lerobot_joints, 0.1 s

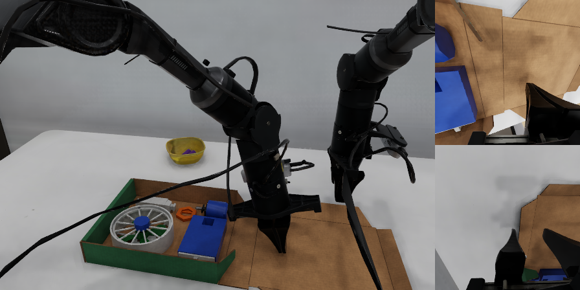R joints 12 133 -95 1 54 104, 430 -188 64, 0 -1 -100, -100 0 0, 55. L joints -49 138 -93 -14 38 -38, 293 -87 29, -1 -28 -96, 0 -96 28, 0. Camera -167 -73 435, 88 18 -45, 20 -98 0
{"right_j1.pos": 11.9, "right_j2.pos": 132.9, "right_j3.pos": -94.7, "right_j4.pos": 0.8, "right_j5.pos": 53.9, "right_j6.pos": 103.8, "right_grip.pos": 55, "left_j1.pos": -49.0, "left_j2.pos": 138.4, "left_j3.pos": -93.2, "left_j4.pos": -13.8, "left_j5.pos": 38.0, "left_j6.pos": -38.3, "left_grip.pos": 0}

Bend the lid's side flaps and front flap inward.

{"right_j1.pos": 11.9, "right_j2.pos": 132.9, "right_j3.pos": -94.7, "right_j4.pos": 0.8, "right_j5.pos": 53.9, "right_j6.pos": 103.8, "right_grip.pos": 55, "left_j1.pos": -48.9, "left_j2.pos": 140.2, "left_j3.pos": -93.1, "left_j4.pos": -14.5, "left_j5.pos": 35.6, "left_j6.pos": -37.1, "left_grip.pos": 0}
